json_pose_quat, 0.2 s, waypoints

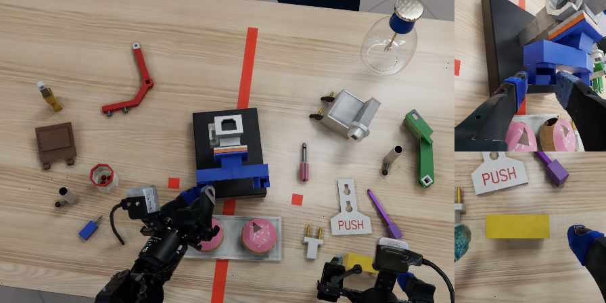R 182 -236 48, 61 -6 -79, -9 -100 0, 90. L 265 39 81, 88 -35 -32, -4 -73 69, 26. Camera 60 -25 895, 32 4 -95, 12 -99 0
{"right": {"position": [0.182, -0.236, 0.048], "rotation": [0.016, 0.945, -0.041, 0.324], "gripper": 0.090}, "left": {"position": [0.265, 0.039, 0.081], "rotation": [0.326, 0.793, 0.175, 0.485], "gripper": 0.026}}

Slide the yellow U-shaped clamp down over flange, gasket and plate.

{"right": {"position": [0.183, -0.234, 0.045], "rotation": [0.013, 0.945, -0.040, 0.324], "gripper": 0.091}, "left": {"position": [0.265, 0.039, 0.082], "gripper": 0.012}}
